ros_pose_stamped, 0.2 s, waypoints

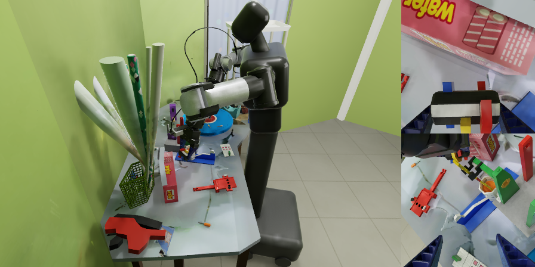R 253 -16 240, 16 73 -66, 72 -54 -43, 60. L 324 230 122, 28 37 -89, 72 -69 -6, 66. Camera 58 1124 886, 17 -81 -57, -98 -20 0
right_pose: {position: {x: 0.2529, y: -0.0164, z: 0.2400}, orientation: {x: -0.848, y: -0.335, z: -0.228, w: 0.342}}
right_gripper: {position: 0.0595}
left_pose: {position: {x: 0.3241, y: 0.2304, z: 0.1221}, orientation: {x: -0.896, y: -0.374, z: -0.207, w: 0.120}}
left_gripper: {position: 0.0659}

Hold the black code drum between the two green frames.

right_pose: {position: {x: 0.2530, y: -0.0163, z: 0.2399}, orientation: {x: -0.848, y: -0.335, z: -0.228, w: 0.342}}
right_gripper: {position: 0.0604}
left_pose: {position: {x: 0.3140, y: 0.2343, z: 0.1089}, orientation: {x: -0.890, y: -0.386, z: -0.209, w: 0.122}}
left_gripper: {position: 0.0253}
